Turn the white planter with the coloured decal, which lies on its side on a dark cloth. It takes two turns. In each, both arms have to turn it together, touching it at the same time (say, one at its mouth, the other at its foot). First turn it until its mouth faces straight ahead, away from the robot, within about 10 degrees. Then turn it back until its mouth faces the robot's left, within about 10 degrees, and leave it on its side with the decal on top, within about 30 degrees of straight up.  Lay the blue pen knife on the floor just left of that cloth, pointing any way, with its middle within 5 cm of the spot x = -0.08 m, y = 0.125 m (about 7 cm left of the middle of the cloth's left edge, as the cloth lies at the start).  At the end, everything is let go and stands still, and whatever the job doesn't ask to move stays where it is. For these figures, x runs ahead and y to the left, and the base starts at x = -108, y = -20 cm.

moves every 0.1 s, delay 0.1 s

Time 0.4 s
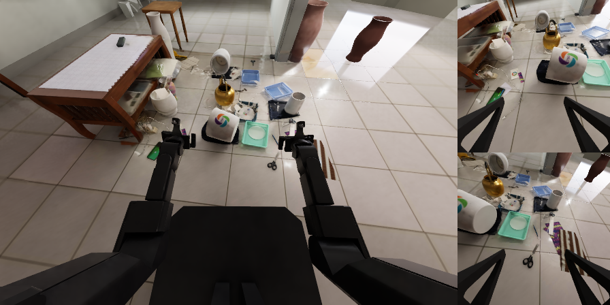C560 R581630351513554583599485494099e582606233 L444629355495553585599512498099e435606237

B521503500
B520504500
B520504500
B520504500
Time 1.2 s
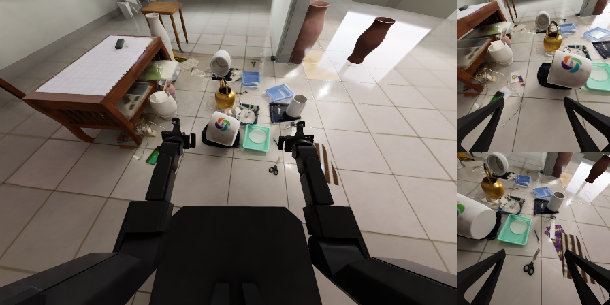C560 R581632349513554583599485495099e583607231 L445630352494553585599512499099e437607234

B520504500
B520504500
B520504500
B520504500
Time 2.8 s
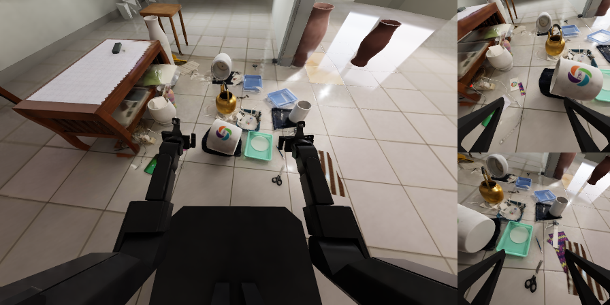C559 R580629352514554583599485494099e581604234 L444627356495553585599512498099e434604238

B520504500
B520504500
B521503500
B521503500
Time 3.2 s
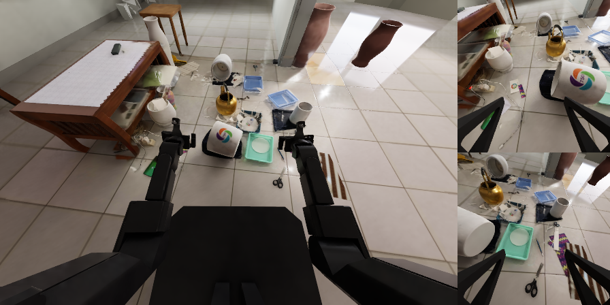C560 R579629348513554583599485495099e580605230 L442628351494553585599512499099e434605233

B521503500
B520504500
B520504500
B520504501
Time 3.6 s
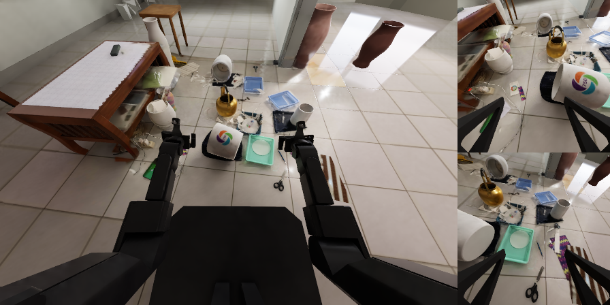C559 R582628352513554583599485495099e584604235 L445627355494553585599512499099e438604237

B520504500
B521503500
B521503500
B521503500
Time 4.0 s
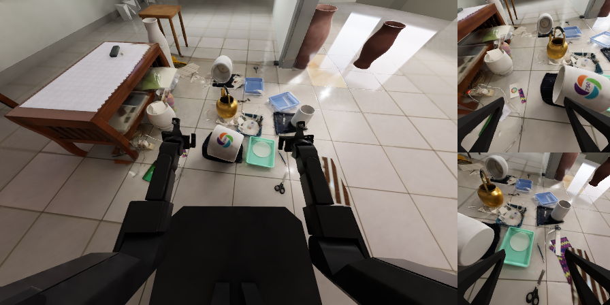C560 R581627346513554583599485494099e583602229 L445625350495553585599512499099e436602232

B520504500
B520504500
B520504500
B520504500
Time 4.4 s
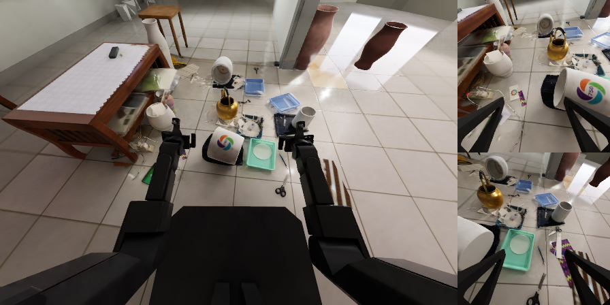C560 R577629354514554583599485494099e578605236 L440628358495553585599512498099e431605240

B521503500
B521503500
B521503500
B520504500
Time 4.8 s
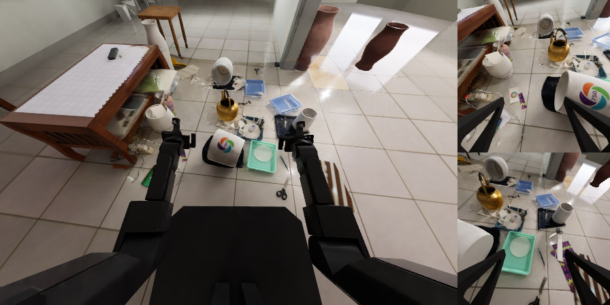C561 R580630346514554583599485494099e581606229 L443629351495553585599512498099e434606233

B520504500
B520504500
B520504500
B520503500
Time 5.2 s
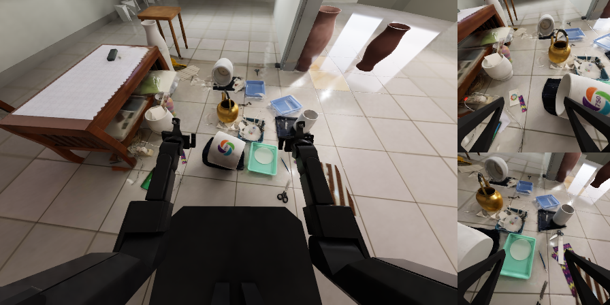C560 R575632351512554583599485495099e578608234 L438631353494553585599512500099e431608236

B521503500
B521503500
B521504500
B521504500
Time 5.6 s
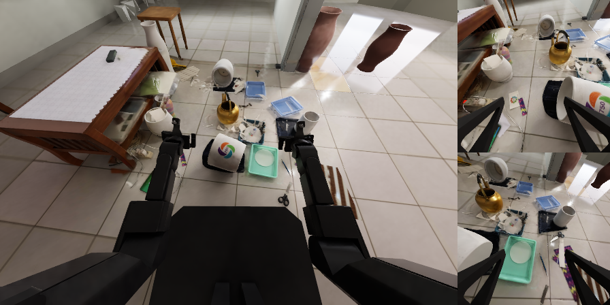C560 R579631350513554583599485495099e581606232 L442629353494553585599512499099e434606235

B520504500
B520504500
B520504500
B520503500
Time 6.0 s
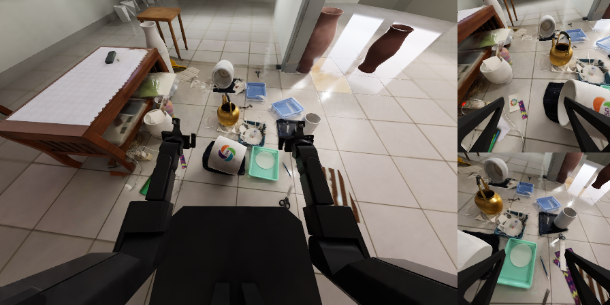C560 R579630349513554583599485495099e581606231 L442629352494553585599512499099e435606234

B520503500
B521503500
B521504500
B521504500
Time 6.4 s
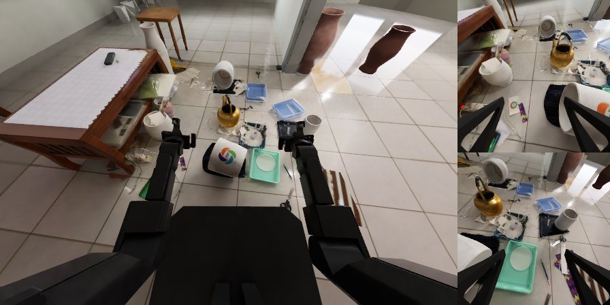C560 R580631349513554583599485494099e581606231 L443629352494553585599512499099e434606234

B521504500
B520504500
B520503500
B520503500
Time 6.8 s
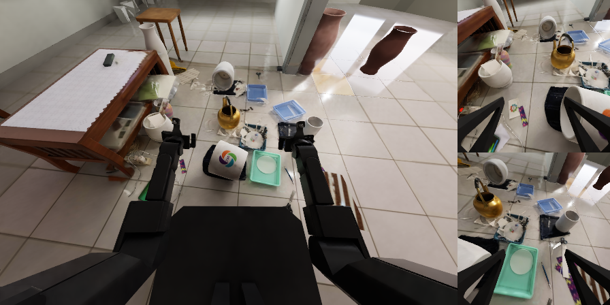C560 R578631354513554583599485494099e579607237 L441630358495553585599512499099e433607240

B520503500
B520504500
B520504500
B521504500
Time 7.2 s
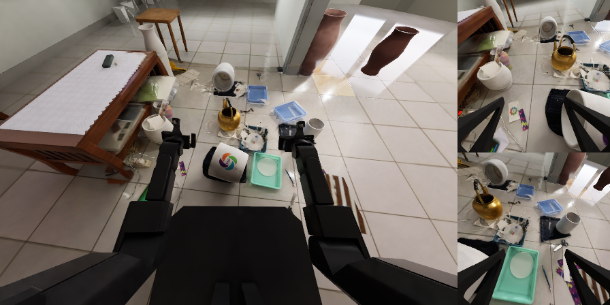C561 R581635348512554583599485495099e583611230 L444634350494553585599512500099e437611232

B521504500
B521503500
B521503500
B520503500
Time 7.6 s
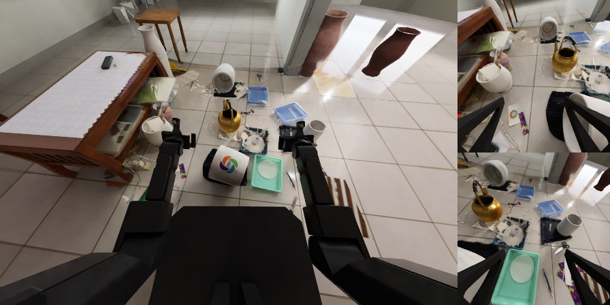C560 R583631353514554583599485494099e583606235 L446629357495553585599512498099e437607240

B520504500
B520504500
B520504500
B521504500
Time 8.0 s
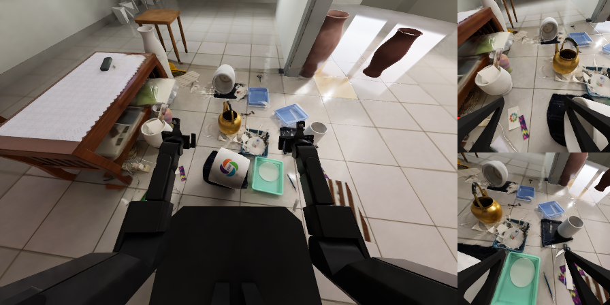C561 R583632350513554583599485494099e584608232 L446631353495553585599512499099e438608235

B521504500
B516503500
B511502500
B506501500
